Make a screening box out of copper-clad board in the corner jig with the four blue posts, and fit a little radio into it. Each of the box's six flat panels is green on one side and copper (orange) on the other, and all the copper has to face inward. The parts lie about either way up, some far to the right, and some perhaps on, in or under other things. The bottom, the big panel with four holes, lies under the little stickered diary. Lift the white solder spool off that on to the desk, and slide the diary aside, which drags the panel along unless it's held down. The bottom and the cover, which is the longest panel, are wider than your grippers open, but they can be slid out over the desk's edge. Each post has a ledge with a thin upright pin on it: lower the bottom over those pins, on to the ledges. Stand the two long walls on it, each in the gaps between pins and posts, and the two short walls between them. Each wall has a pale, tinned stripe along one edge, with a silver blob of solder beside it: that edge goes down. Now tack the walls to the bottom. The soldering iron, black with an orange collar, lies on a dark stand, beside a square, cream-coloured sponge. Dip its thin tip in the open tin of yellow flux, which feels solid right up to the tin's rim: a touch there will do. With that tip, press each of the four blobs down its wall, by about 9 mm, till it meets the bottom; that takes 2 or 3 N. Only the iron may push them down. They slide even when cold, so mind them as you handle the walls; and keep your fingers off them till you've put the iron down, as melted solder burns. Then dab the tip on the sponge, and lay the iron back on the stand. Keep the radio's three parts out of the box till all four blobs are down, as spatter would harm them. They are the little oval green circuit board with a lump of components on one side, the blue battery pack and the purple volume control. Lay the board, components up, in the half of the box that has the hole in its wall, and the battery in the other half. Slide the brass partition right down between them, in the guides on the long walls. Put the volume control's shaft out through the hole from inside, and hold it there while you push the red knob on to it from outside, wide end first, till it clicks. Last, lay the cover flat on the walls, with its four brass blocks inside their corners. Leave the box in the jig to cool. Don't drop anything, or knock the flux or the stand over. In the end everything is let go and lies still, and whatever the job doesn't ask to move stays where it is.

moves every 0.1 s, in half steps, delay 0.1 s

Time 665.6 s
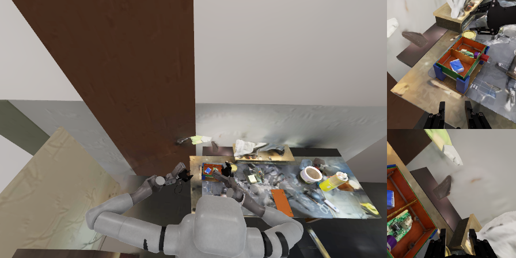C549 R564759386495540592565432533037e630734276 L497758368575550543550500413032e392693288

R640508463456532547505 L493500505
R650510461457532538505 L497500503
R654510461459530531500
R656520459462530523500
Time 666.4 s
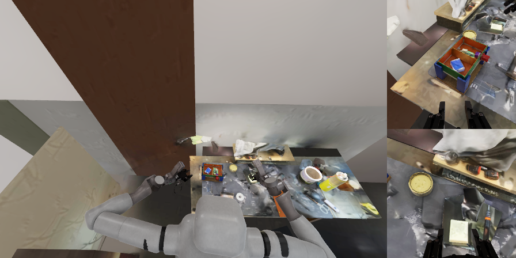C549 R617768368497580560597487522047e642718252 L496758369575550543550499413032e392693287

R646552456488522507500
R636558458492522507500
R624556465498520507500
R604552470501516508500e497492475
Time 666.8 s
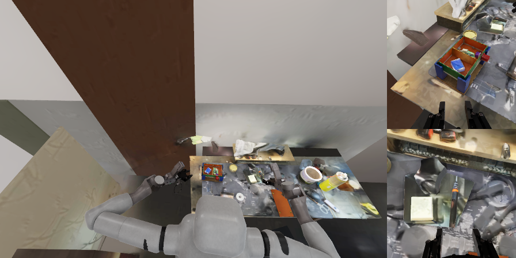C549 R642778361498582557599495511049e643712244 L496758369575550543550499414032e392693287

R593546474503514507500e499494486
R574536482501512504500
R563530484501510504500
R541518490501506502500
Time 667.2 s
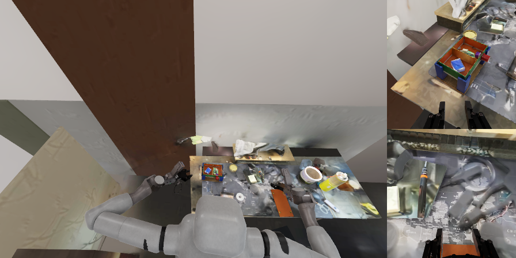C549 R655786357498581558600500503049e643712242 L496758369575550543550499414032e392693287

R531512492500506500500
R516504498
R511500500
R507498502
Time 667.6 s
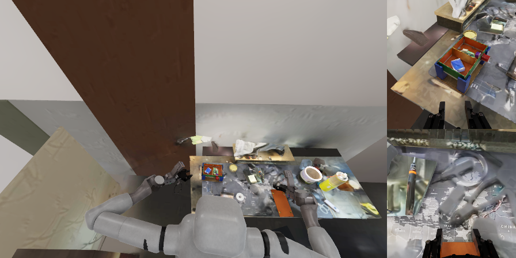C549 R659788356499581558600500501049e642712242 L496758369575550543550499414032e392693287

R507498502
R507498502
R507498502
R507498502
R504498500
hold
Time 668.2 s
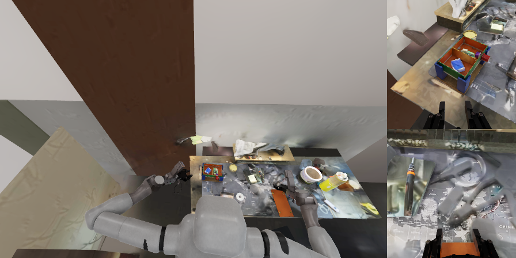C549 R659788356499581558600500501049e642712242 L496758369575550543550499414032e392693287

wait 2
R503514501
R502528499
R503534497
R502532499
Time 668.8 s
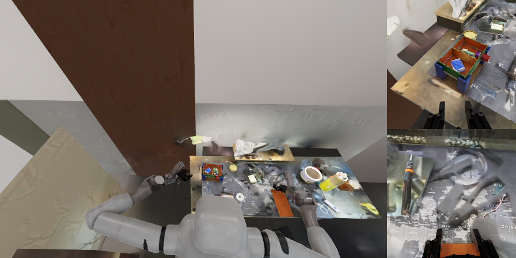C549 R659792356499581559600500501049e642713242 L496758369575550543550499414032e392693287

R502524499
R501516497
R503508492
R503504486
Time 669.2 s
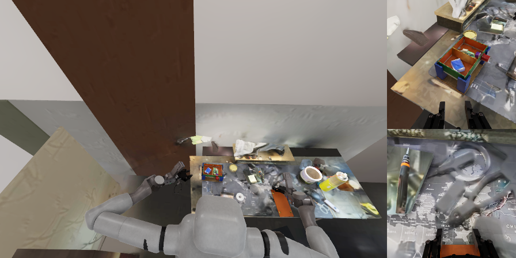C549 R660795356499581559600500501049e642714242 L496758369575550543550499414032e392693287

R502502478
R497502471
R498502467
R498502462
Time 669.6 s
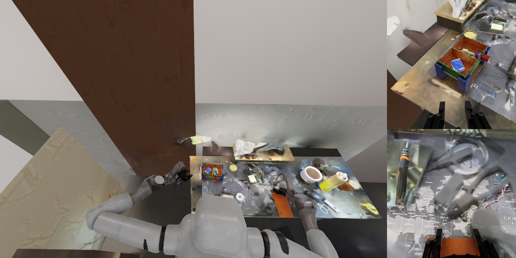C549 R660795351500581559600500501049e641713239 L496758369575550543550499414032e392693287

R500504468
R501506474
R500506483
R498506490
